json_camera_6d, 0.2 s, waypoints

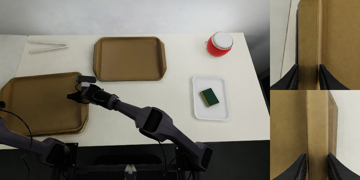R -258 38 874, -43 9 90, 90 4 42, 25. L -668 76 859, 10 8 99, 99 -14 -9, 27. Camera 942, 2 -36 -93
{"right": {"position": [-0.258, 0.038, 0.874], "rotation": [-0.001, -0.995, 0.103, 0.904, 0.043, 0.425], "gripper": 0.025}, "left": {"position": [-0.668, 0.076, 0.859], "rotation": [-0.131, -0.987, 0.090, 0.986, -0.139, -0.089], "gripper": 0.027}}

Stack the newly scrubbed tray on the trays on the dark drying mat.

{"right": {"position": [-0.259, 0.053, 0.886], "rotation": [0.025, -0.990, 0.138, 0.910, 0.080, 0.407], "gripper": 0.000}, "left": {"position": [-0.674, 0.076, 0.873], "rotation": [-0.104, -0.992, 0.078, 0.992, -0.109, -0.065], "gripper": 0.000}}
